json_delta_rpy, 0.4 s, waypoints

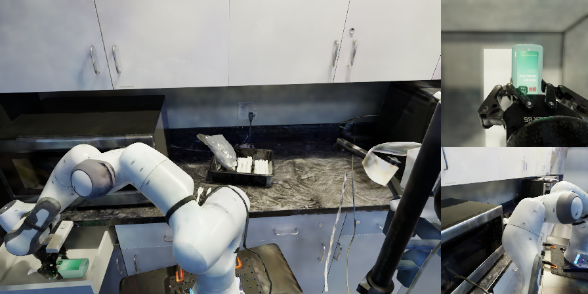R 354 530 -142, -7 -27 -96, -98 19 1, 68. Camera -465 112 818, 83 -23 -50, -26 -96 0

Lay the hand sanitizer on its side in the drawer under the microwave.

{"arm": {"position": {"x": 7.7, "y": 10.0, "z": -24.3}, "rotation": {"roll": 0.6, "pitch": -0.7, "yaw": 0.0}, "grip": 0.32}}
